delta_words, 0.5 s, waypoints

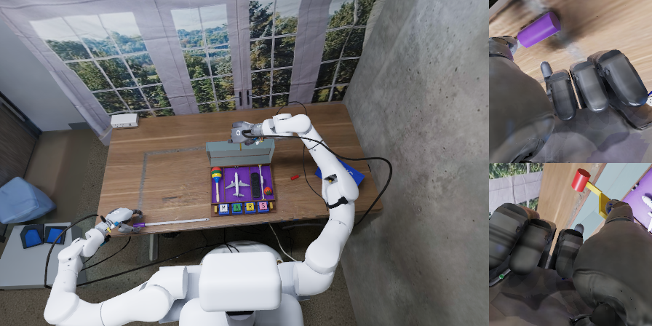R -16 1038 727, 3 86 51, 97 9 -22, 43, tips -48 -141 243, -45 -194 243, -15 -141 140, 8 -146 132, 23 -149 128. L -508 1306 430, 21 98 2, -10 0 99, 40, tips -65 136 233, -65 186 233, -27 144 136, -6 144 133, 13 147 129. Camera 1353, 0 86 51, 100 0 0

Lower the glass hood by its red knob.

R left 4 down 17 away 52 tipaway 7 ccw 16 tipright 6 open 3i500500500 L right 0 close 1t500500500i500500500r500500500l500500500
